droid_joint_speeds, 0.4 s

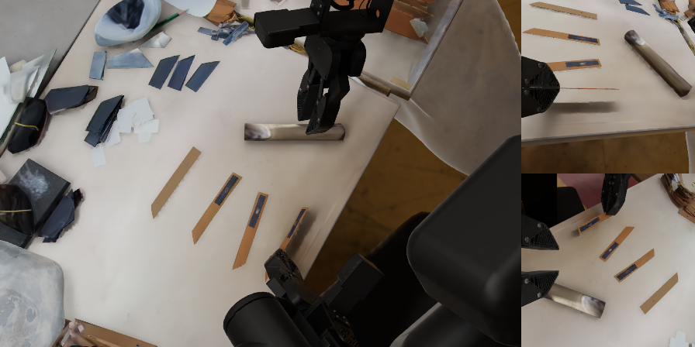R joints -88 -43 106 -103 -76 50 32, 350 -60 108, -29 48 -83, 88 -22 -43, 26. L joints -45 53 -106 -143 57 61 66, 219 101 35, 60 -22 -77, -79 -31 -53, 2. Camera 147 192 1205, 16 -13 -98, -62 -79 0

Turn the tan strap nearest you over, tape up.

[0.02, 0.06, 0.01, 0.24, -0.02, -0.02, 0.24, 0.75, 0.00, 0.00, 0.00, 0.01, -0.01, 0.00, -0.01, 1.00]
